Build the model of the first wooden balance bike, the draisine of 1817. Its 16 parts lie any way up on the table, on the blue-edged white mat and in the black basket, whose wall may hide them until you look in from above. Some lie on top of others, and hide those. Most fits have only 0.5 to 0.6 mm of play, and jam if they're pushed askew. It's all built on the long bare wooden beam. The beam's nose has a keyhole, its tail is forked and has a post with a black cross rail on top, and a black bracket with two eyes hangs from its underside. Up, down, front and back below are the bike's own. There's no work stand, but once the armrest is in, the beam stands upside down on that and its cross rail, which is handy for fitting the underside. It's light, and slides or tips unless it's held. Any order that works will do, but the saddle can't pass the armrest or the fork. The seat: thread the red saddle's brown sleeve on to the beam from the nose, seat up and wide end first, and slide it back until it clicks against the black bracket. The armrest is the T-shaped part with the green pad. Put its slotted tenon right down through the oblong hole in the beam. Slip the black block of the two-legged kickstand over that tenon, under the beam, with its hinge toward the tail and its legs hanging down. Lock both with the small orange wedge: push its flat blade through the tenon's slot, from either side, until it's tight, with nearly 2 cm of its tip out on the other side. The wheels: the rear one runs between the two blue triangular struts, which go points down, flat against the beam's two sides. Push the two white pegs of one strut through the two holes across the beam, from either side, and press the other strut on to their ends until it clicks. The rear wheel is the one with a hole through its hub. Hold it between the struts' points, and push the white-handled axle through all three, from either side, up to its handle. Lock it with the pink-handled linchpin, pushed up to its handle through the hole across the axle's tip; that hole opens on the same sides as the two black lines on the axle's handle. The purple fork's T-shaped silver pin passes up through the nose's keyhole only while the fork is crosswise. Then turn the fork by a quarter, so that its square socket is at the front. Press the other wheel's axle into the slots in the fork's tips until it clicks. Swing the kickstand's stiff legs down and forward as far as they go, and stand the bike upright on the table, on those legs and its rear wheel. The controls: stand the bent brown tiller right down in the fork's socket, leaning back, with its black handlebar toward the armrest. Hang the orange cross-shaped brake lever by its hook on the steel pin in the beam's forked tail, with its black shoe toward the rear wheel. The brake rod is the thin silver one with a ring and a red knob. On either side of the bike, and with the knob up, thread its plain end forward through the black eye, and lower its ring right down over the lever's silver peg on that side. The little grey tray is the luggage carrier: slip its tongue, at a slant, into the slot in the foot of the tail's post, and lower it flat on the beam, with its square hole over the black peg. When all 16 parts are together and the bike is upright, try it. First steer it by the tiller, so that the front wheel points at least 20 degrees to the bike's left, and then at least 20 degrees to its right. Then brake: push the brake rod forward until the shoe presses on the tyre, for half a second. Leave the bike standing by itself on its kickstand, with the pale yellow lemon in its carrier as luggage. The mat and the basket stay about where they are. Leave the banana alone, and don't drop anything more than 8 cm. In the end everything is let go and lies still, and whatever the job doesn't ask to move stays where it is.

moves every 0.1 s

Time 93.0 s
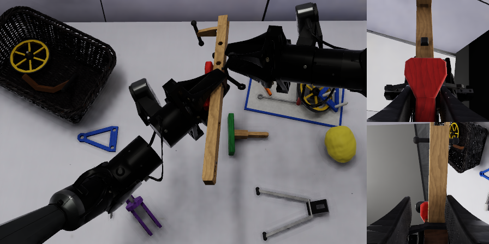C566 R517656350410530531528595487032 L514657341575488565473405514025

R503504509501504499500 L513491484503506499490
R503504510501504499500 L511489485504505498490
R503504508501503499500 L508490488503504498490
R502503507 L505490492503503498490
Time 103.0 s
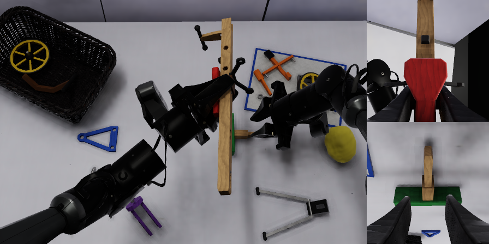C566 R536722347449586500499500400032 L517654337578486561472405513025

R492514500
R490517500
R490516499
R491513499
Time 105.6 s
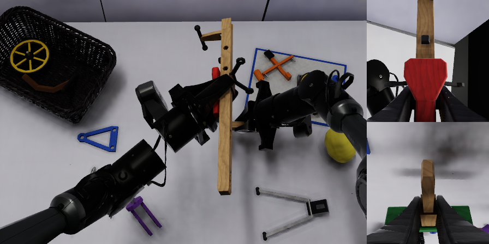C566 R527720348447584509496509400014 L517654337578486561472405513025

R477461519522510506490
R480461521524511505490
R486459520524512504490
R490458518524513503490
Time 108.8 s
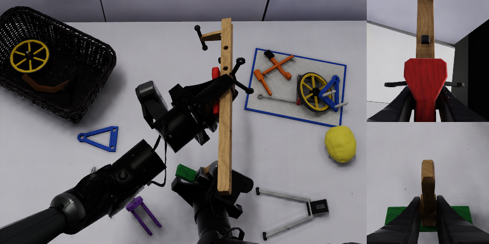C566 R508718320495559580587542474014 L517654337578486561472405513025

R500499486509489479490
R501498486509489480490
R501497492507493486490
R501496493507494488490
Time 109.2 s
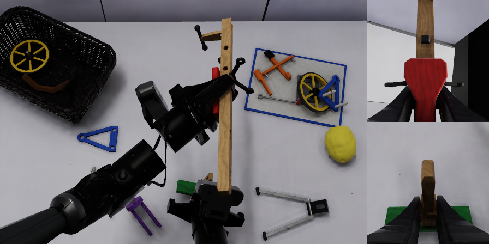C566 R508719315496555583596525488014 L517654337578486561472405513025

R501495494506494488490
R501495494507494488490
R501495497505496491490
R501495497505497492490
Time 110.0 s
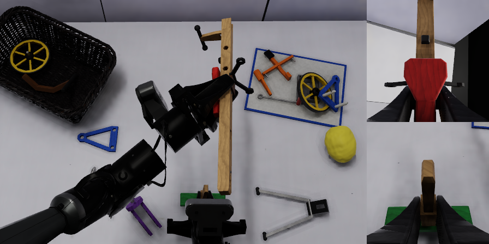C566 R509719310498550587600504501014 L517654337578486561472405513025

R500494500504499496490
R500495502503500499490
R500495503
R500495503
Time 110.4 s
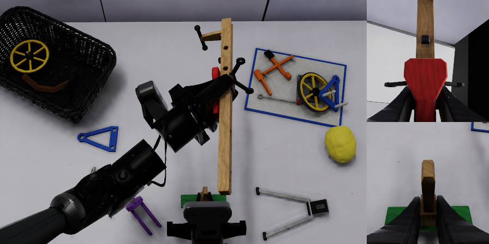C566 R509719309498549587600501501014 L517654337578486561472405513025

R500495503
R499496503
R499497503
R498498502
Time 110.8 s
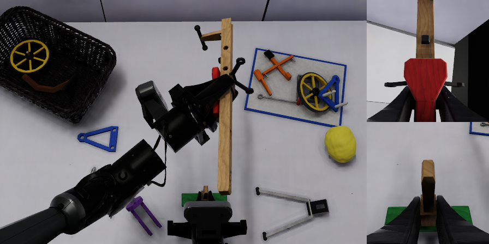C566 R509718310499547588600501501014 L517654337578486561472405513025

R498498501
R498499500
hold
hold
R499505500
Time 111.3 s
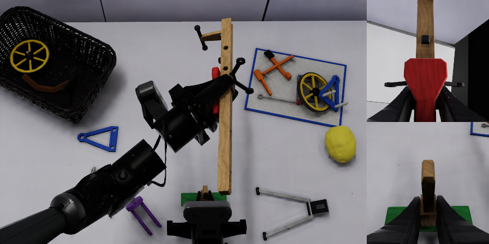C566 R509718310498547588600501502014 L517654337578486561472405513025

R499510500
R498513500
R499510500
R499509500
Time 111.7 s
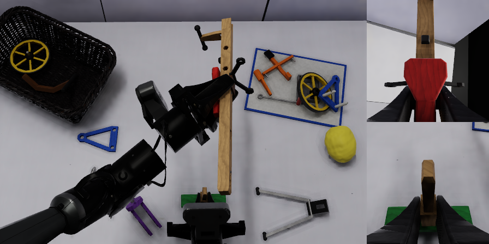C566 R509722310498547588600500502014 L517654337578486561472405513025

R498508500
R498509500
R498508500
R498508501
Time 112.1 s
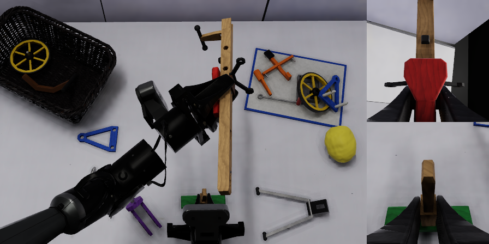C566 R509724310498547588600500502014 L517654337578486561472405513025

R498505501
R498502500
hold
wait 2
R499501500500500502514
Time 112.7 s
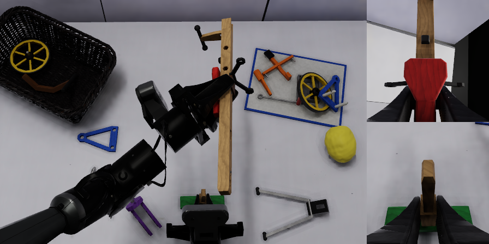C566 R508725310498547588600501502014 L517654337578486561472405513025

R500501500500500502511
R500501500500500501508
hold
R502502500
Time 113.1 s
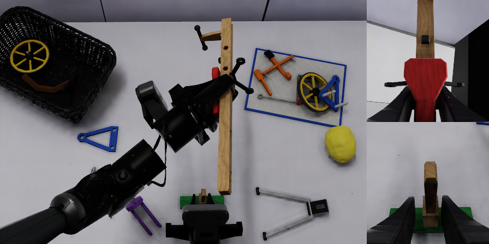C566 R508725310497546589600502502024 L517654337578486561472405513025

R501501500
R501501499
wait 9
R502495491 L490501503500497501490
R502489482 L480502505500493502490
R500476481502498501500 L467504507500489503490
R498463485504497503500 L457504509500486503490
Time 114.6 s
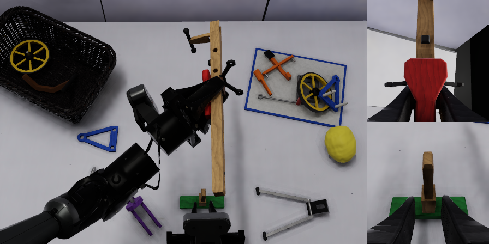C566 R508722305496547588600502503024 L511657338575488565474404512025

R498465492505497502500 L463502508500488502490
R498462499506496503500 L463503506500488503490
R499458504507495503500 L460505505500487504490
R498453506508494504500 L457507504500486505490
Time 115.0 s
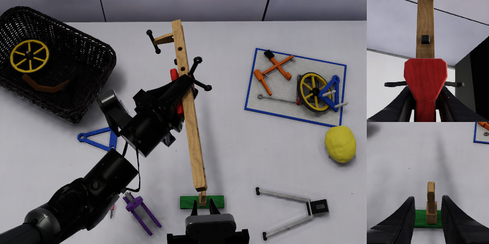C566 R508711304491542590600505508024 L499659340566491575477403509025

R498450507509493504500 L458507503499486504490
R500449507510494503500 L460507502499487504490
R503450508510494503500 L463507501499488504490
R506449508511495503510 L469506500499490503490
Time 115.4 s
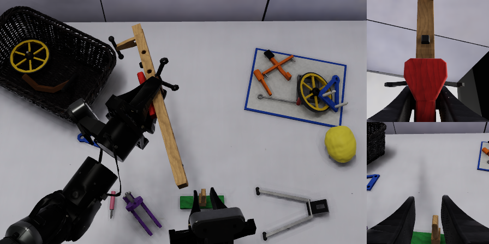C566 R508696306483533593599507515026 L487661340555495583481402507025

R508449508511495503510 L474505499499492503490
R509450507511496503506 L478504499499493502490
R511450506512496503500 L485502500500495502490
R513450506512497503500 L491501500
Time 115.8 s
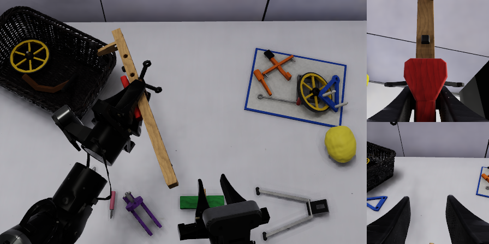C566 R511682307478523595597509521034 L481663340550497586483402507025

R515451505512497503500 L495499500
R516450505513497503500 L497498500
R516450504514497503500 L497497500
R515452504514497503500 L497497500
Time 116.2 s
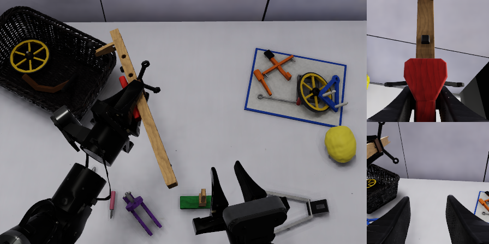C566 R515668308474510596596509526034 L481663340550497587483402507025

R505452506517495501500 L498498500
R496451508520492500500
R494463506516493500500
R490464504517492498500
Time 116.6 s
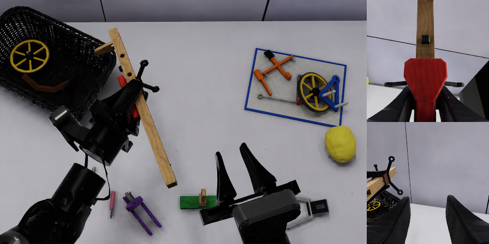C566 R515656310468493594595502532034 L480663340549497587483402506025

R487464503518491497500
R486460501520489495500
R484458499521488494500
R485460496521488493500
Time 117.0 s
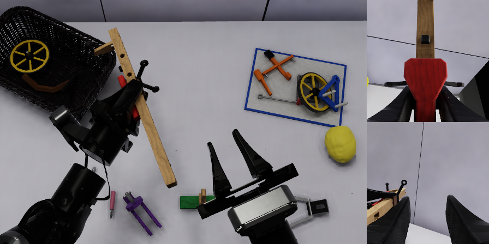C566 R511646312457478588590487541034 L480663340549497587483402506025

R486462495522489493500
R487465493522490492500
R487467492521490491500
R488471491520491489500
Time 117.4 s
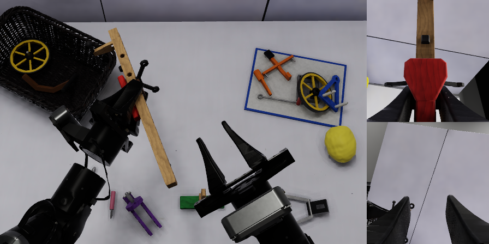C566 R507638311443466575581464546034 L480663340549497587483402506025

R489474491520491488500
R490479490520492487500
R491482490519493487500
R493486491519494486500
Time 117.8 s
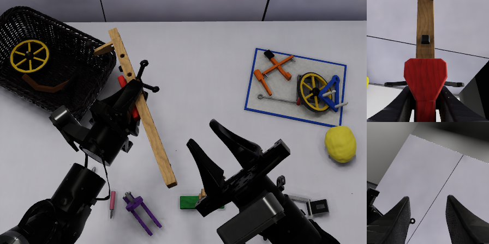C566 R504635309432463564571445543034 L480663340549497587483402506025

R494489492518494485500
R495493493518495484500
R495496493517496484500
R497499495517497483500
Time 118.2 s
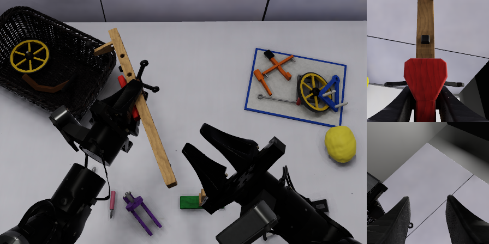C566 R502636307422467553556425535034 L480663340549497587483402506025

R499501496516497483500
R501504498516498482500
R502506499515498481500
R504509501515499481500
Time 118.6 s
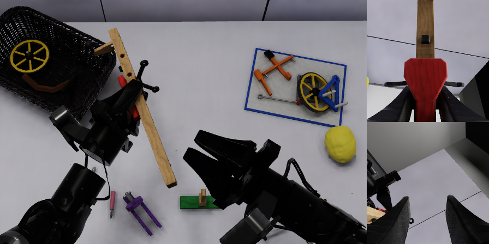C566 R502640306414478546536410524034 L480663340549497587483402506025

R506510503514500481500
R508512505514501481500
R509513507513502480500
R512515509513502480500
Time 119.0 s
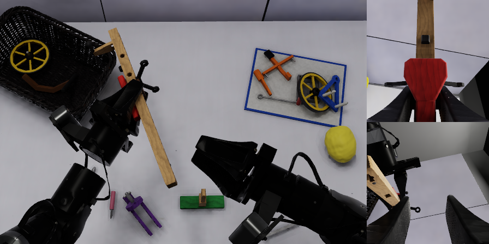C566 R504647308410493544513402511034 L480663340549497587483402506025

R514515511513503480500
R516516513512503480500
R516516514512503479500
R499509519507496485500
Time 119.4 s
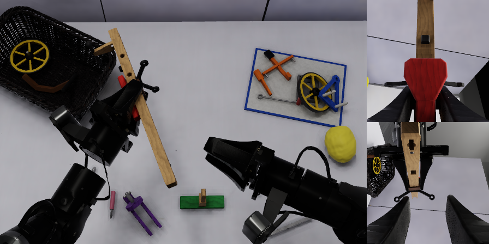C566 R508654311411509544490401499034 L480663340549497587483402506025

R483501524502490492500
R478496522498489497500
R477498518496488499500
R479500515495489500500
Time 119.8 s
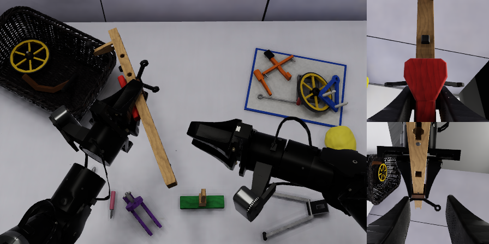C566 R501656318407515533484401500034 L480663340549497587483402506025

R481501514495490500500
R485501512496491500500
R491498509497494500500
R493498507498495501500
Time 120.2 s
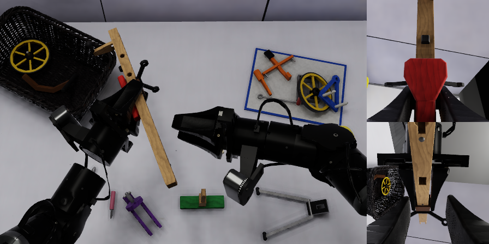C566 R496658321404517522483402503034 L480663340549497587483402506025

R494498507498496501500
R495499507498497500500
R495499508498497500500
R495499508498497500500
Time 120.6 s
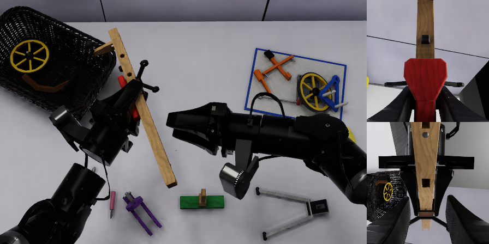C566 R494659322403519518482402505034 L480663340549497587483402506025

R495500508498497500500
R497498506
R499497505
R501495504
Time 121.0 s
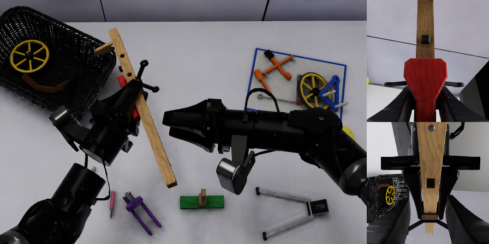C566 R492661323403520515481402506034 L480663340549497587483402506025

R501494503
R501494503
R501494504
R501495503
R501497502
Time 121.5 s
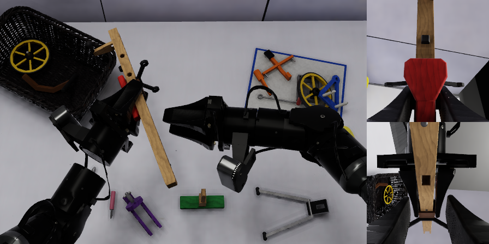C566 R493659324403519515482402506034 L480663340549497587483402506025

hold
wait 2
R491502501500499500500
R485504502
R481505501
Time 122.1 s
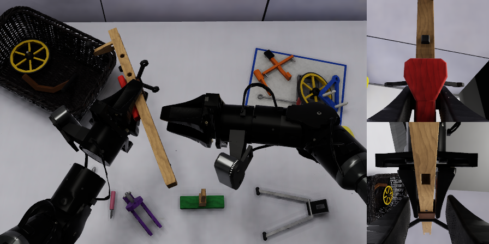C566 R491660325403519514482402506034 L480663340549497587483402506025

R481504501
R484502502
R487501503
R488501503
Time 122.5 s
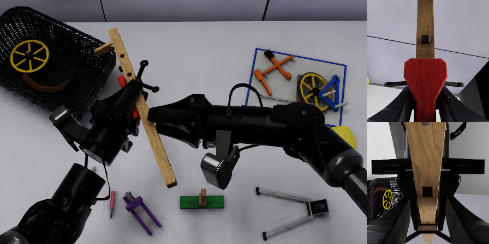C566 R486661325403519513482402506034 L480663340549497587483402506025

R490501503
R490501503
R490501502
R491501502
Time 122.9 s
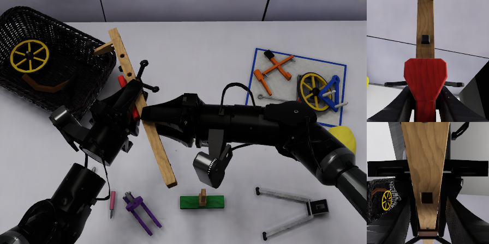C566 R484662326403519513482402506034 L480663340549497587483402506025

R493501502500501501467
R495500502500501501467
R497500501501501501481
R498499501501501500484
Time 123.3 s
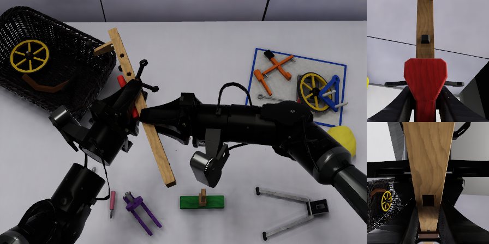C566 R483662326403519513482402506018 L480663340549497587483402506025

R498499500501501500484
R498499500501501500484
R498499500
hold
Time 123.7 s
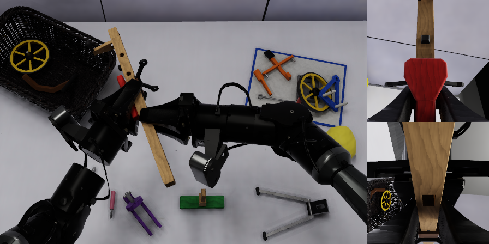C566 R483662326403519514482402506018 L480663340549497587483402506025

hold
hold
hold
L501500500500501500514
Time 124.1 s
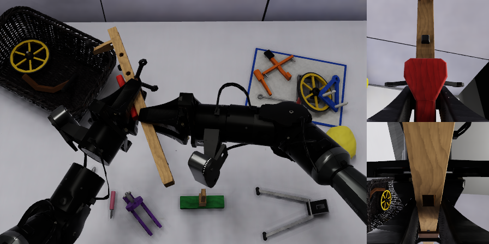C566 R482662326403519514482402506018 L480663341549497587483402506025

L501500500500501500511
L501500500500501500509
hold
R501498499
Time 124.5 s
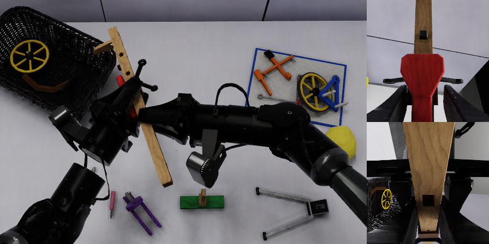C566 R482662326403519515481402506018 L480662340550497587483402506035

R501498499
R501498499
R500499498
R500499498
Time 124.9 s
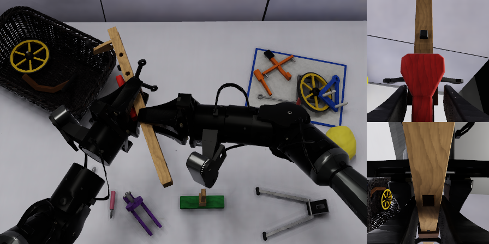C566 R482662326403519515482402506018 L480662340550497587483402506035

R500499498
hold
hold
hold
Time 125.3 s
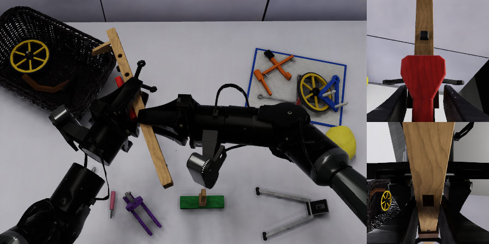C566 R482662326403519514482402506018 L480662340550497587483402506035

hold
L496501490
L491502480
L484504469
L481507463
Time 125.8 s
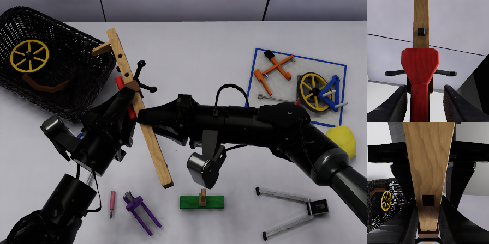C566 R482662326403519514482402506018 L477662334550496586483402506035

L482507466
L481511478499501504500
L480515489498503508500
R497501509505506498490 L479526501495505513500
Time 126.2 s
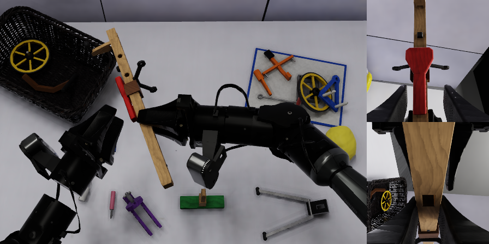C566 R482662326403519514482402506018 L470663328551497586486401504035

R495503517510511496490 L480536507491506516500
R496503517509510496490 L487530505492505512500
R496505518510512494490 L498535498493507514500
R497507520510514492490 L506538493495510516500
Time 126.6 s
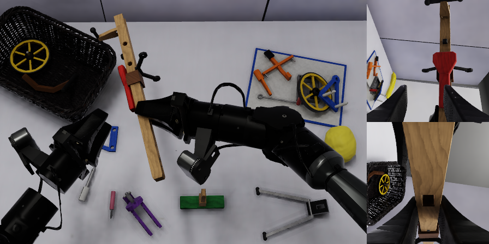C566 R481664331406522527477403498018 L466672330556509583502401510035

R498510523512516489490 L512542487496514518500
R501511524512517487490 L518543480497517518500
R502507517509512491490 L515531483498513512500
R504507514508511490490 L515529480499513510500
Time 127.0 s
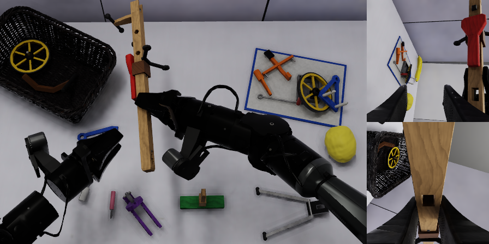C566 R481668337414529543464407491018 L470682325565521573521403510035

R505508513508511489490 L515531477499515510500
R504508510506509490490 L512527479498513509500
R506510509506510488490 L513528474498514508500
R508512508506510486490 L514529471497516508500
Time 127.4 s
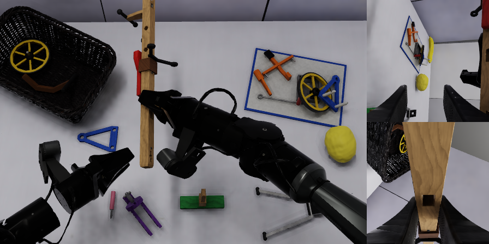C566 R483671339423536553453412490018 L474690318574528562531405506035

R507510507505508487490 L512526473497514507500
R509512505504508486490 L512526469497515506500
R511513504504508484490 L512526465497517506500
R509510502504507486490 L510522470497514504500
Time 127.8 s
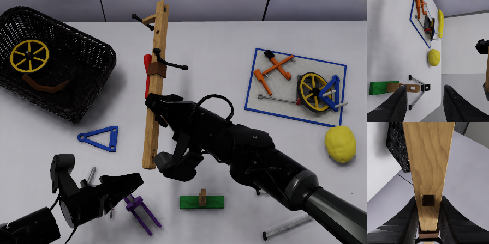C566 R485676340434545560440421494018 L478697309581534547538408502035

R512512500504506483490 L509519470497513503500
R514514499504506480490 L508517471497512502500
R517518495503505477490 L505513478497509502500
R520521492500505476490 L503509486498505501500
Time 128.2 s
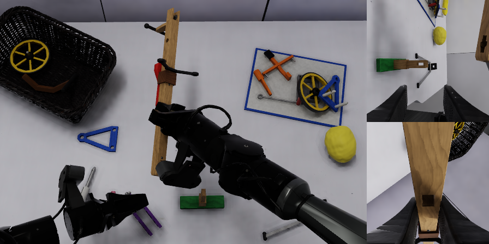C566 R489683339448557564424436496018 L480701302585537536541409498035

R521520488499505476490 L501505493
R521519486498503476490 L501504496
R521517483497502476490 L501504496
R522516481496500476490 L500504496
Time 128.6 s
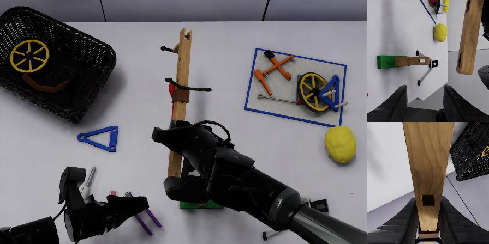C566 R496690333467571562410457501018 L480702301586538535541409498035

R522515478495499476490 L500503498
R522514477495498476490
R522512475494498477490
R522511475494497478490
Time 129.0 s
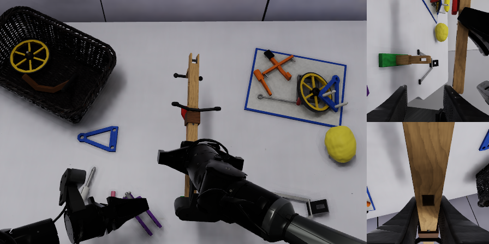C566 R502696325484582555402480502018 L480702300585538535541409499035

R516506483496498484490
R512508487497498488490
R510511490498498490490
R509514491498498490490
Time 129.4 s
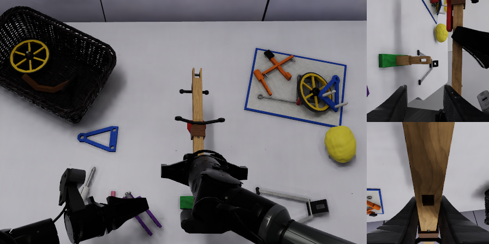C566 R504699320492586550400490500018 L480702300585538536541409499035

R511516491498498490490
R509516494498499492490
R508516497499500493490
R506515499500500495490
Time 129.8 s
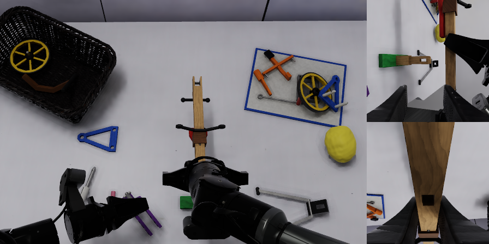C566 R506702318495587548400495499018 L480702300585538536541409499035

R505514500500500495490
R505514501501500496490
R503513502501499496490
R502510502501499497490
